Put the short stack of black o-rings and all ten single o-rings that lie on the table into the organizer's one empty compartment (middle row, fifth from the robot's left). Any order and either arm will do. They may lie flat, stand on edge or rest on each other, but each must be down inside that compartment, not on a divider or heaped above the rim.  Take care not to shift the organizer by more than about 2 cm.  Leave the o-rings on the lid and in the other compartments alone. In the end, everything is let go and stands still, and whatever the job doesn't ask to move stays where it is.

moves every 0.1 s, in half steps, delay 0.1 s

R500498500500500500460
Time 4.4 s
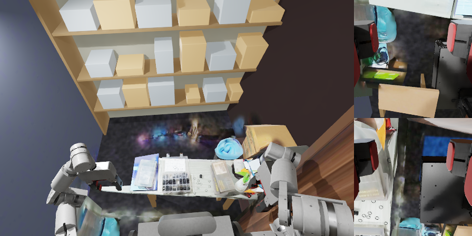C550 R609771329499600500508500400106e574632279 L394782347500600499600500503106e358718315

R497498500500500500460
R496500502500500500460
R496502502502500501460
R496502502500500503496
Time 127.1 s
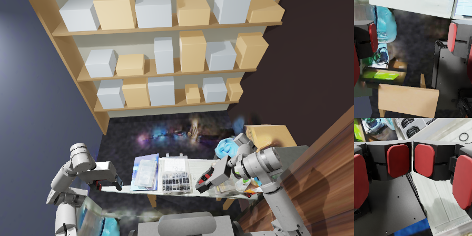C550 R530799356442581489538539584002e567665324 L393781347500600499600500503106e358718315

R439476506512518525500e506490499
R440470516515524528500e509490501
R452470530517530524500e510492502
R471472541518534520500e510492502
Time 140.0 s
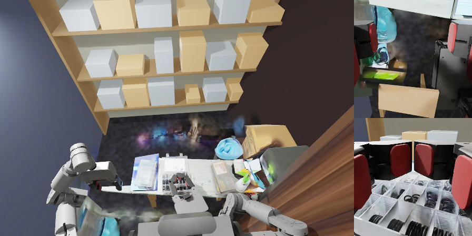C550 R499797371461505592592502539002e572754316 L393781347500600499600500503106e358718315

R594516407493520507500e482542431
R592500401497518508500e481540426
R577488412501514506500e486530434
R547486443500508503500e489518456
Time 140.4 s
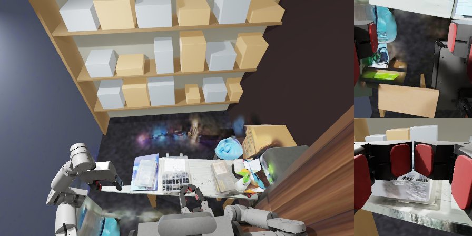C550 R515799354471507596596508528002e570761306 L393781347500600499600500503106e358718315

R519492477e497506483
R503498495
hold
hold
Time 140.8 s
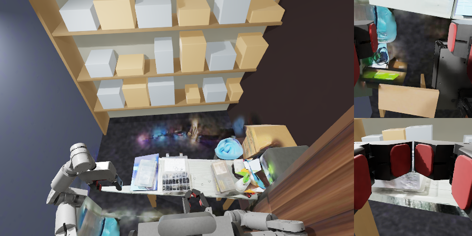C550 R519799348473507596596509526002e569763300 L393781347500600499600500503106e358718315

hold
R507504507500504500500e498500499
R527516524502512497500e492496497
R552528544504522491500e488494496
R574532555505528489500e485492497
R585526553506530492500e485492497
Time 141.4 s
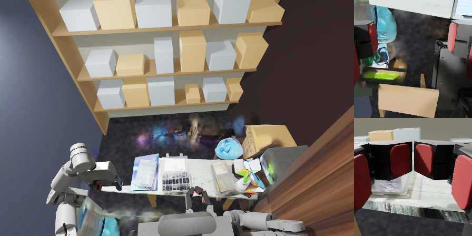C550 R529803357488505599599504512002e567762300 L393781347500600499600500503106e358718315

R581516545503530495500e486492495
R555508526502520497500e490494498
R522504511501508498500e495498497
R503502502
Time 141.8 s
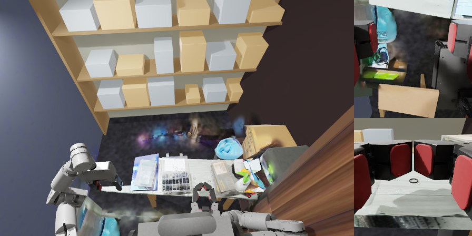C550 R541806363503503600600500497002e565761299 L393781347500600499600500503106e358718315

hold
hold
hold
R500506503500500500540
R503514507500500500540
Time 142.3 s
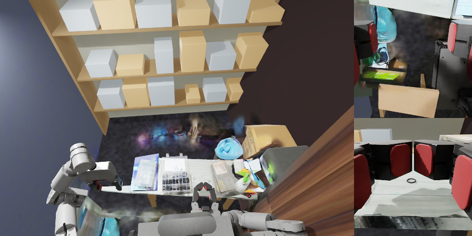C550 R541806363503503600600500497019e565761299 L393781347500600499600500503106e358718315

R502518504499500502514
R500520503499500502505
R502522501e519518491
R500522500498500499508e521520491
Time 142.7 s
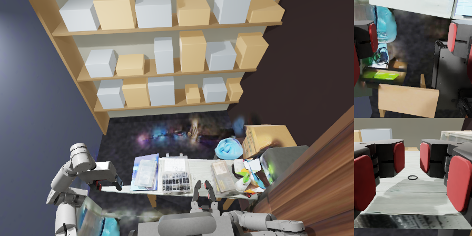C550 R540809364502503600600502498053e566762298 L393781347500600499600500503106e358718315

R500520500
R500516500
R501512498500500500511
R501510498
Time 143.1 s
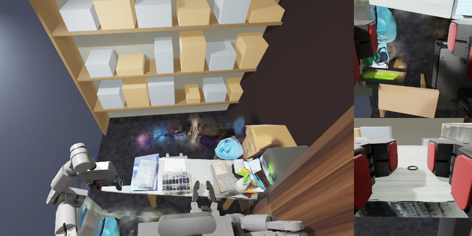C550 R541812364503504600600501497050e568765296 L393781347500600499600500503106e358718315

R500506500500500500460e512510496
R500502500500500500470e512508501
hold
hold
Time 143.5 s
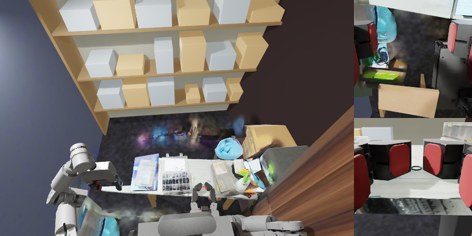C550 R540813364502503600600501498002e569766296 L393781347500600499600500503106e358718315

hold
hold
R500492500
R500480500
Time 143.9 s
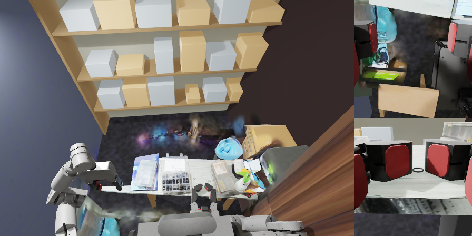C550 R540813364502504600600501498002e569765296 L393781347500600499600500503106e358718315

R500474500
R499472502
R500470503e512502514
R502470501e514504512
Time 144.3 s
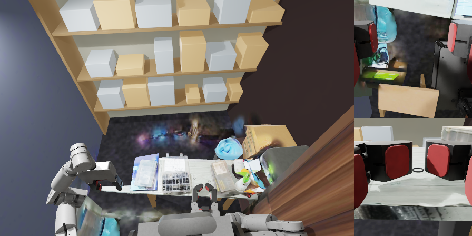C550 R540809363502505600600502498002e569764299 L393781347500600499600500503106e358718315

R502470501503500500500
R500470500
R500480500
R500492500
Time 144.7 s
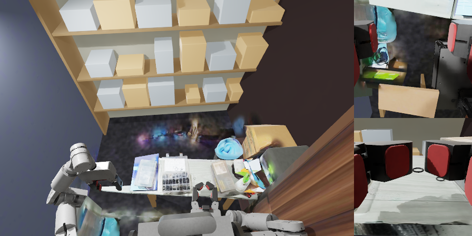C550 R541803363503503600600501497002e571764301 L393781347500600499600500503106e358718315

Re508506499
Re508506499
hold
hold
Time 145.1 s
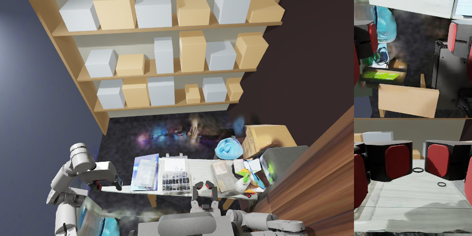C550 R540801364502503600600502498002e571764302 L393781347500600499600500503106e358718315

hold
R472500512500492503500e495492511
R401496533498474506500e482468536
R329490546497454505500e470442560
R300482538499442502500e466424566
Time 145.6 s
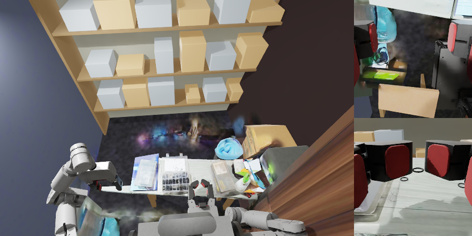C550 R522802369485505599599504515002e569758307 L393781347500600499600500503106e358718315

R327484520501446496500e469424559
R387492504500464493500e479448537
R454498499500486497500e491478513
R490498500
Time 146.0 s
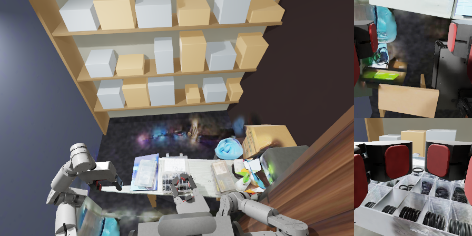C550 R497799372459505591591501541002e564748316 L393781347500600499600500503106e358718315

hold
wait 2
R497504500
R495510504
R493510503
